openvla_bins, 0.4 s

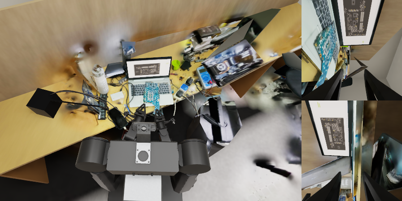R 43 81 1306, -24 -86 45, -2 47 88, 36. L -46 39 1228, 31 -83 46, 2 -48 -88, 36. Camera 1205, 2 -47 -88

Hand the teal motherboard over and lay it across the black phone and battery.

127 125 130 128 128 128 91 128 128 128 128 128 128 90
